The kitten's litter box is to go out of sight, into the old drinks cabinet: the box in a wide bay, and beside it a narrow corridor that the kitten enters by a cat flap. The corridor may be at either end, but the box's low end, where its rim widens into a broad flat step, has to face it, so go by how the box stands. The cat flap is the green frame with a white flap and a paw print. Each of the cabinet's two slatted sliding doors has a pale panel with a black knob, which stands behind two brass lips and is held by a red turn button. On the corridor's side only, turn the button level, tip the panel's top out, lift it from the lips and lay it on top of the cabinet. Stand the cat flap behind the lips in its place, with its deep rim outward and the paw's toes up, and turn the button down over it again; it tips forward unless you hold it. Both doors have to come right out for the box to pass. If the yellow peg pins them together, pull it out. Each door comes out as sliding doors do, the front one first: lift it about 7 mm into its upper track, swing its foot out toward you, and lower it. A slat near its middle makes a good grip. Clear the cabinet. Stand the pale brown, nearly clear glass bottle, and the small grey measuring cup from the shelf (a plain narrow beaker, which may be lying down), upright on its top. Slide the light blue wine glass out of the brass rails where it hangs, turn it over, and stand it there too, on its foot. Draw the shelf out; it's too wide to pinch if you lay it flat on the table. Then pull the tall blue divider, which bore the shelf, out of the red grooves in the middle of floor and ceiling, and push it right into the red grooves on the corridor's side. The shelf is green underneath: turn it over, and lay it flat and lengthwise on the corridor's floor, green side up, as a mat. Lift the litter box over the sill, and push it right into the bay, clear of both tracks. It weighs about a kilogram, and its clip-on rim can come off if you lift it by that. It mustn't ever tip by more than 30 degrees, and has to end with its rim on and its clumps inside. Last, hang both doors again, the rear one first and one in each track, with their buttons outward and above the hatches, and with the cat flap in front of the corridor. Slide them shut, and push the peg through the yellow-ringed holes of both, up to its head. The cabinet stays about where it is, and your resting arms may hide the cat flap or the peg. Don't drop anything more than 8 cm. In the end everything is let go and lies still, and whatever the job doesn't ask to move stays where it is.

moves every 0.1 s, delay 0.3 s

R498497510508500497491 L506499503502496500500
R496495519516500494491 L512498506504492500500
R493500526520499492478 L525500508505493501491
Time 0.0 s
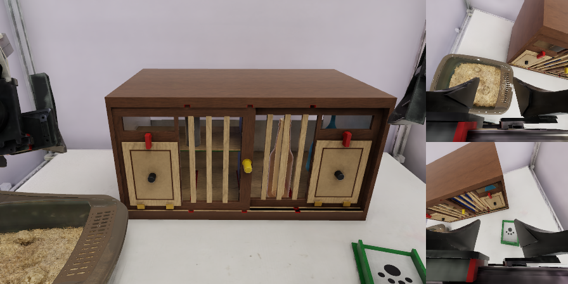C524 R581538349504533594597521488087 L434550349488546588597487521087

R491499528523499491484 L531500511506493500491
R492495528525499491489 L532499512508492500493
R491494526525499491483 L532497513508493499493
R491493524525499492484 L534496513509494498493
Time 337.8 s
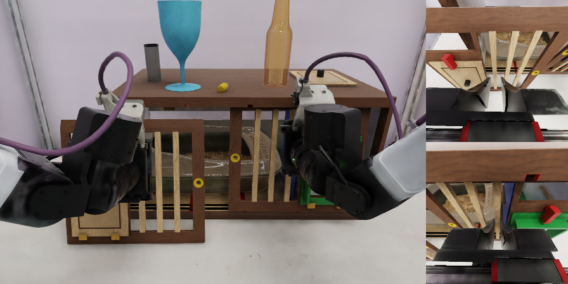C524 R544567388497507600600497503011 L468574367499527596600502501027

R500500505504500501490
R500503504503500501490
R500503504
R500503504
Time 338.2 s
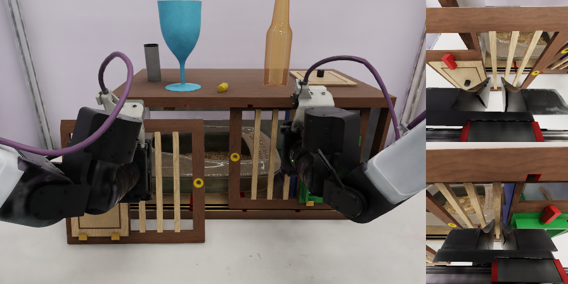C524 R544567389498505600600497502011 L468574367499527596600502501027

R500503504
R500503504
R500502503
R500503501
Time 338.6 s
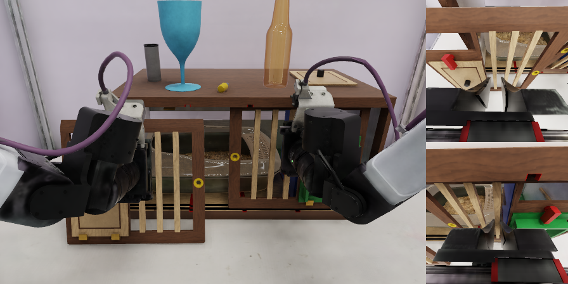C524 R544567389498504600600497502011 L468574367499527596600502501027

R500503500
R500503500
R500503499
R500503499
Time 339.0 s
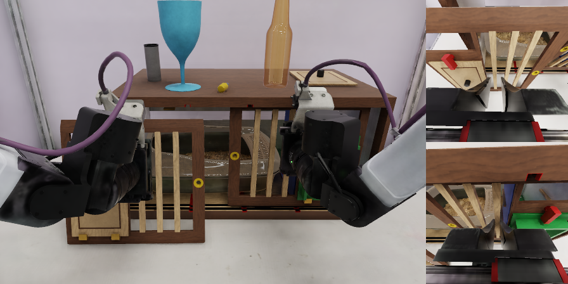C524 R544567390498502600600497502011 L468574367499527596600502501027

R500503499
R500503499
R500503499
R500503499
R501503499
R501509498497500499490
R502516498496500498490
R502522497495500497490
R503527496493501496490
R503527496493501496490
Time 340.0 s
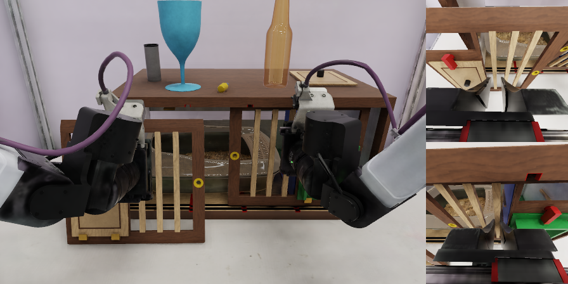C524 R544567390498501600600497502011 L468574367499527596600502501027

R503525496493501496490
R503523496493501496490
R503523496493501496490
R502521498494501496490
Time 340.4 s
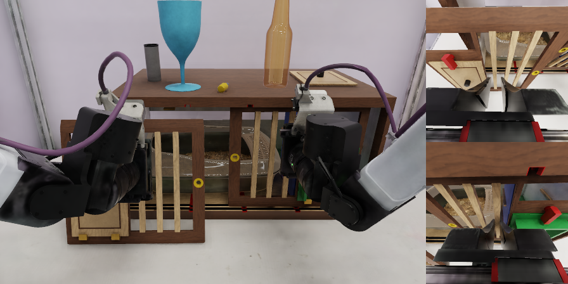C524 R544568391497500600600497503011 L468574367498527596600502501027

R502520501495501497490
R502520503496501497490
R502519504496501497490
R501512502498501498490
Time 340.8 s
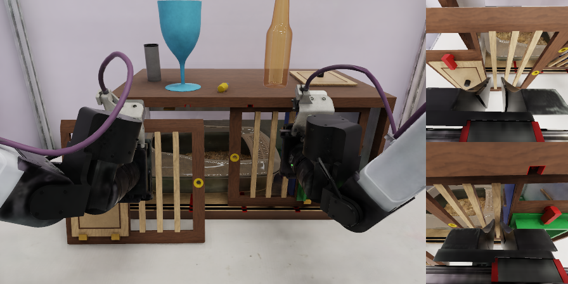C524 R544568391497500600600497503011 L468574367498527596600502501027

R501508501499501499490
R501505500
R500503499499501500490
R500503499
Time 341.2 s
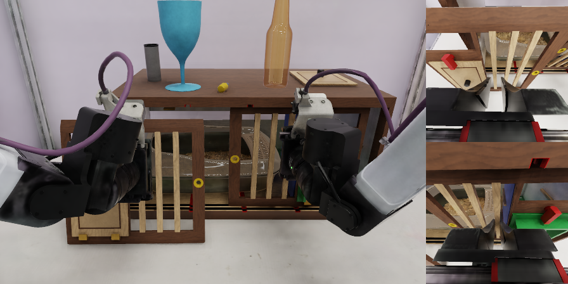C524 R544569391497499600600497503011 L468574367498527596600502501027

R500503499
R500503499
R500504499
R500503499
R500503499
R500503499
R501503499
R501503499
R501503499
R501503500
R501503499
R501503499
R501503500499501500514
R501503500499501500507
R501503500499500500506
R499504499
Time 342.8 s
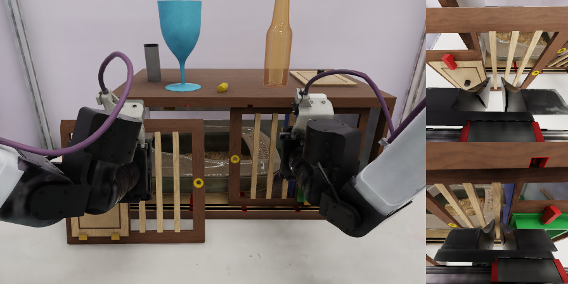C524 R544569391498498600600497502011 L468574367498527596600502501027

R498505499
R499505499
R499505499
R504504499499498499500
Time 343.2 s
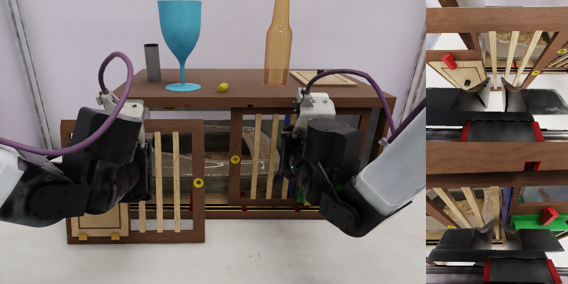C524 R545568391499498600600498501017 L468574367498527596600502501027

R509503499499497499500
R516503499500497499500
R522501499
R526499499501500500500
R530499499
R524498499
R516498498
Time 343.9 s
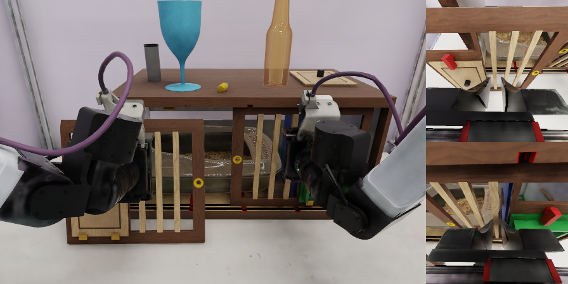C524 R547570391495498600600497505017 L468574367498527596600502501027

R507498498500503500507
R504498498500505500507
R500498498500505500509
R496497499501504500505
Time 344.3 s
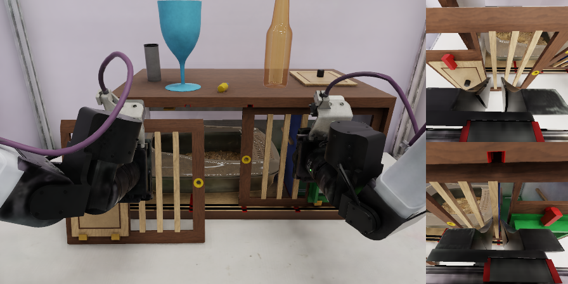C524 R551570391494498600600498506018 L468574367498527596600502501027

R497497492501503500500
R499497485501503500500
R502497475
R504497466
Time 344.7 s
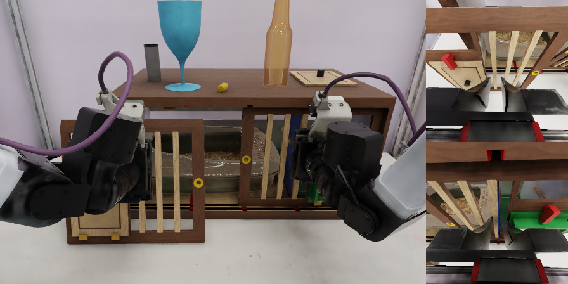C524 R551570390497499600600498503028 L468574367498527596600502501027

R504497468501502500500
R504499474500502500500
R509504477497502499500
R514508476493502498500
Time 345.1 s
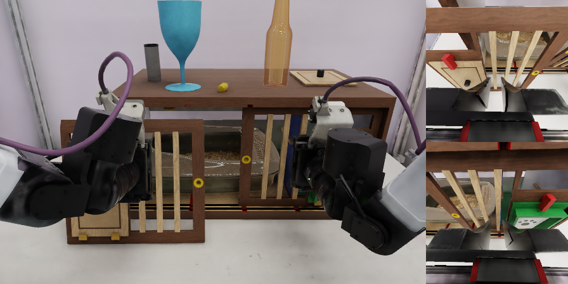C524 R550571383497500600600497503028 L468574367498527596600502501027

R517507475492502498500
R516505477493502499500
R513509479493501498500
R511515482492501497500
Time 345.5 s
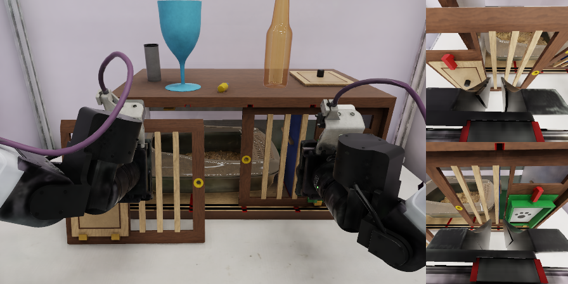C524 R552570377497501600600497503028 L468574367498527596600502501027

R509516485492501497500
R509509485494501499500
R510504484496501500500
R509504486
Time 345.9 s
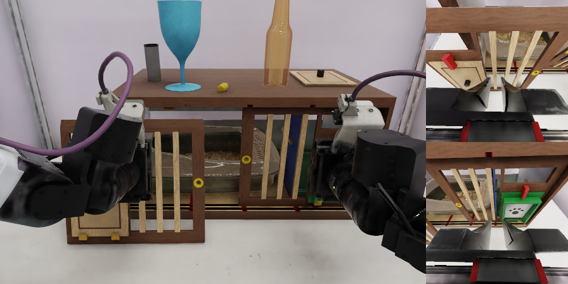C524 R555568371498504600600497502028 L468574367498527596600502501027

R506506491
R503512495496501499500
R502514496496501498500
R502512496497501499500
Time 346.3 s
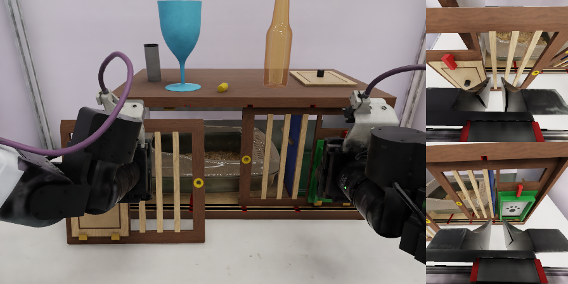C524 R557566368498504600600498502028 L468574367498527596600502501027

R502511496497501499500
R502510497
R501506499
R501503500
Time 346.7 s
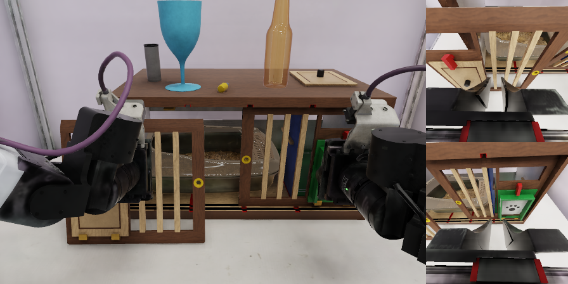C524 R557567367498506600600498502028 L468574367498527596600502501027

hold
hold
hold
hold
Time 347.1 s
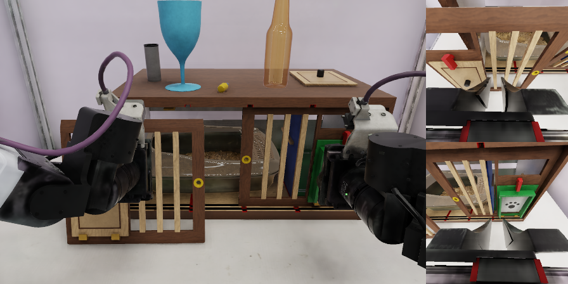C524 R558569367499508600600497501028 L468574367498527596600502501027

L502502505
L504504511499500500500
L505506515498500499500
L505502518
L505496517500500497500
L505494515501500497500
L505495514501500497500
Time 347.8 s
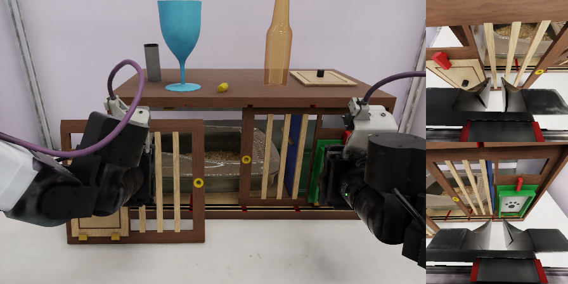C524 R558570367499508600600497501028 L469577368497531595600505501027

L503497513
L502498512
L503495509
L504493508502500497500
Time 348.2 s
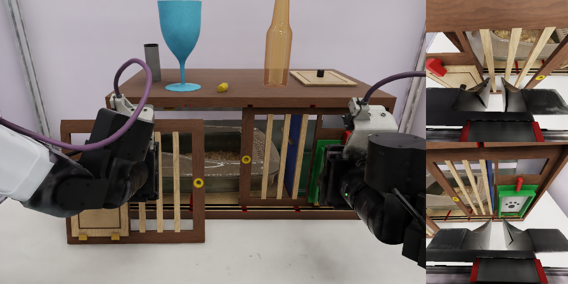C524 R558570367499508600600497501028 L470578372496532595600504502027

L501492507502501497500
L497492506502500497500
L497493505
L498493504
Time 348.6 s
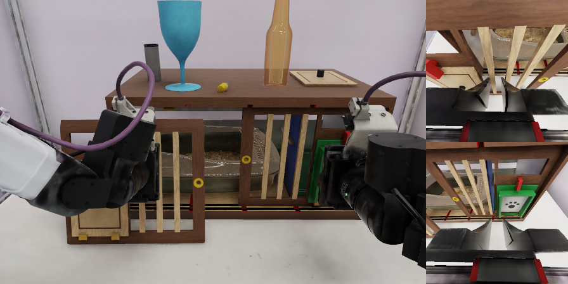C524 R558570367499508600600497501028 L469579373496533594600505503027

L500493504502501498500
L500493503502501498500
L500493503502501498500
L500493503502501498500
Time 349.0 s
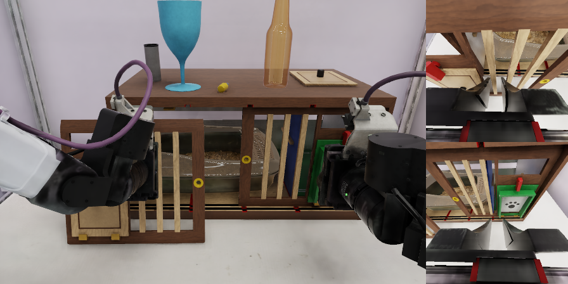C524 R558570367499508600600497501028 L469579373496533594600504503027

L500493503502501498500
L501493503
L501495502
L501497501
hold
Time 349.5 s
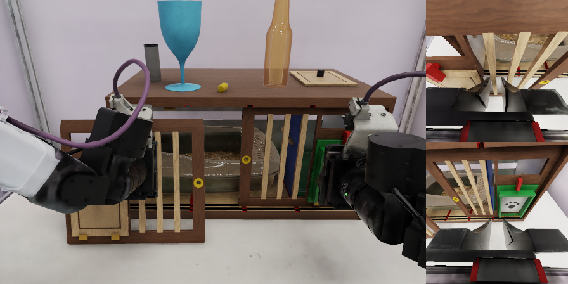C524 R558569367499508600600497501028 L468578374496532595600503503027

hold
hold
L500500500500500500473
L500500500500500500473
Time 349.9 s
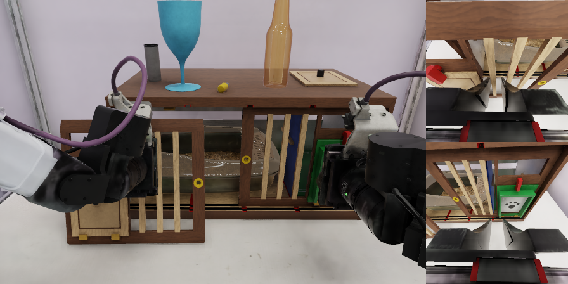C524 R558569367499508600600497501028 L469577374497531595600502502027

L500500500500500500484
L500501499499500500490
L500501499499500500490
L500500500499500500490
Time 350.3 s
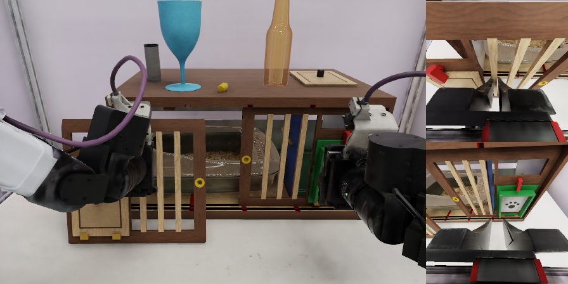C524 R558569367499508600600497501028 L469577374497531595600502503011

L498488497505499500490
L497476495510498501490
L509473493512498500490
L520474493512496499490
L534484496509496499490
L540491501507496499490
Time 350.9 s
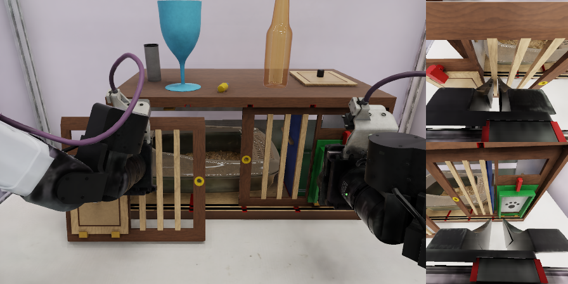C524 R558569367499508600600497501028 L468575374497529596600502502011

L541492507506494498490
L542490508506494496490
L542488507506494495490
L539488506506495495490
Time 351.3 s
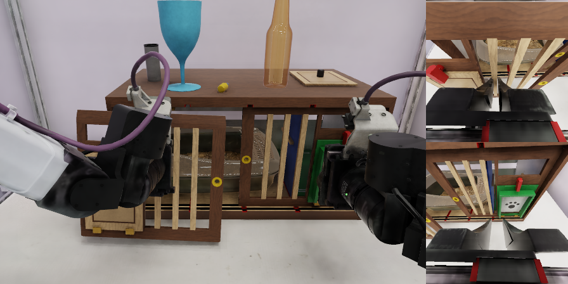C524 R558569367499508600600497501028 L479573371500525597600506499011

L525491504505495496490
L519497504504495496490
L516500506504495496490
L518499507504496496490
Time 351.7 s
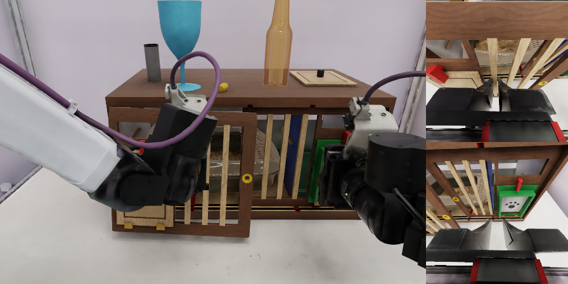C524 R558569367499508600600497501028 L493572373501522597600505498011

L514500509504496496490
L510498509504497496490
L506496510504497495490
L505495509504497495490
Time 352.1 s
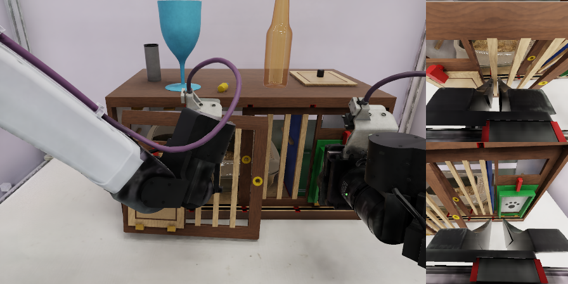C524 R558569367499508600600497501028 L498574374501523597600506498011

L504495510504497496490
L503495512503497497490
L502494514503496497490
L501494514503497497490
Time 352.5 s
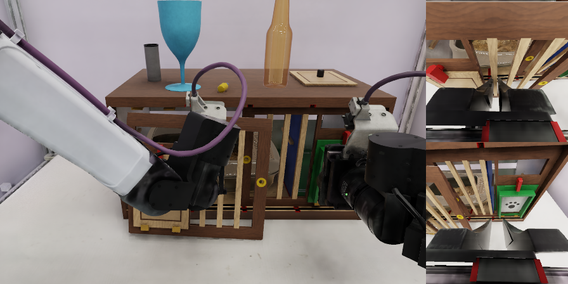C524 R558569367499508600600497501028 L499575375501522597600505498011

L501495510503497497490
L502496507503498498490
L503495505503498498490
L503495505503499498490
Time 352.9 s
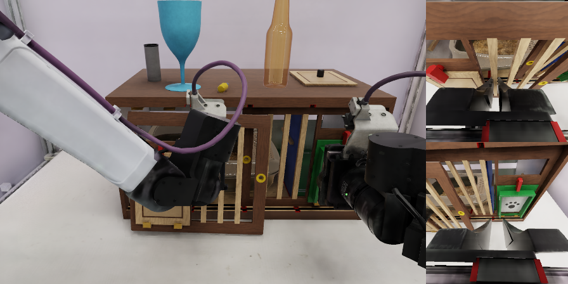C524 R558569367499508600600497501028 L499575378499522598600504500011

L503494505503499498490
L503494505503498498490
L503495504502498498490
L502496503502498498490
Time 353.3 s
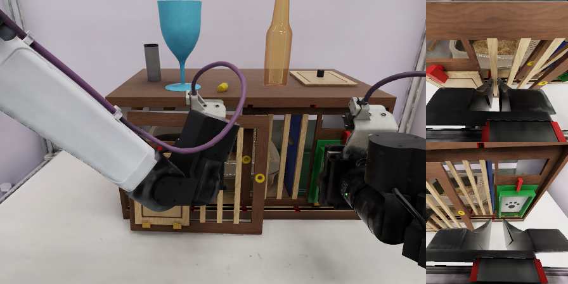C524 R558569367499508600600497501028 L499575378499522598600504500011

L499497501
L497499500
L497500500
L497501499
